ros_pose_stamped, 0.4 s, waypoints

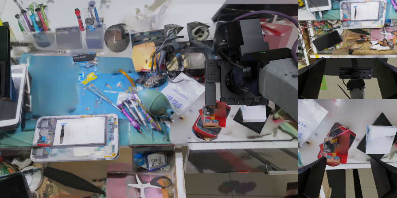R 393 -174 95, 48 -1 -87, -2 -100 0, 81. L 268 273 323, 47 1 -88, 0 -100 -1, 87. Camera -5 -1 721, 54 3 -84, 0 -100 -3
right_pose: {position: {x: 0.3928, y: -0.1742, z: 0.0947}, orientation: {x: 0.968, y: -0.009, z: 0.250, w: 0.004}}
right_gripper: {position: 0.0810}
left_pose: {position: {x: 0.2685, y: 0.2729, z: 0.3235}, orientation: {x: -0.970, y: -0.001, z: -0.241, w: 0.003}}
left_gripper: {position: 0.0870}

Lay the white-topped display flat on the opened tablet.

right_pose: {position: {x: 0.4060, y: -0.2301, z: 0.0927}, orientation: {x: 0.973, y: -0.026, z: 0.231, w: 0.008}}
right_gripper: {position: 0.0816}
left_pose: {position: {x: 0.2683, y: 0.2728, z: 0.3235}, orientation: {x: -0.971, y: -0.001, z: -0.241, w: 0.003}}
